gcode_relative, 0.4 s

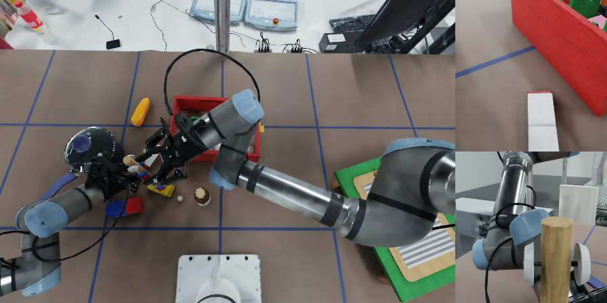R 335 183 268, -40 85 -34, 91 42 0, 61. L 405 288 50, 61 -36 -71, -51 -86 0, 41. Camera 188 -20 788, 36 -1 -93, 0 -100 1

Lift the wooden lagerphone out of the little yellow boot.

T1 G91 G1 X0.2 Y0.2 Z-0.1 A0.0 B0.0 C0.0 S21.9
